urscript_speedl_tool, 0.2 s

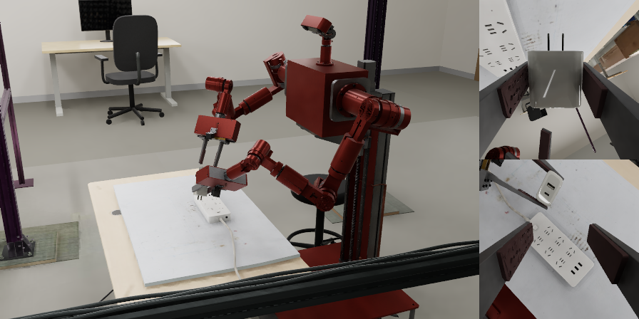R -116 671 1810, -25 85 -47, -89 0 45, 56. L -139 743 1714, -59 56 58, -80 -38 -46, 47. Camera 870, 0 34 94, 100 0 0

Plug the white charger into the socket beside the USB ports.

speedl(in_tool([0.000, 0.000, 0.000, 0.00, 0.00, 0.00]), a=5) # right
rq_move(107) # right
speedl(in_tool([-0.085, -0.063, 0.051, -0.59, -0.45, -1.03]), a=5) # left
rq_move(245) # left
